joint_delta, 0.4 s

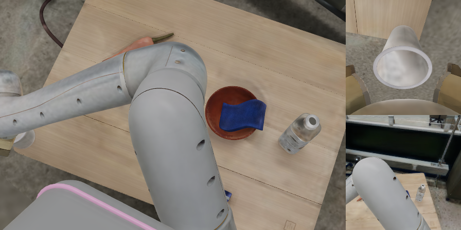R joints 45 46 65 92 -50 57 -162, 267 478 116, -6 26 -96, -97 -23 0, 119. Camera 149 -7 1310, 25 11 -96, 41 -91 0

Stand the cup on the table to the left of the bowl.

R501502500504498498503495
